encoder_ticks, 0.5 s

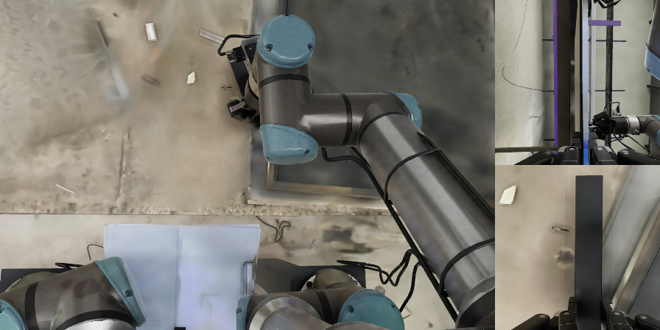R joints 93 -86 131 -132 -90 164, 391 -128 46, -5 -1 -100, 33 -94 0, 29. L joints -71 -44 123 -76 -69 -91, -46 22 -7, 100 -5 5, -5 0 100, 10. Camera 153 -12 863, 16 -12 -98, 0 -99 12
3104,1074,3534,540,1019,3912,29,1237,1550,3447,1178,1266,1014,10

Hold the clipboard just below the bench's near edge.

3113,1109,3560,488,1020,3977,0,1253,1632,3458,1084,1282,1014,0
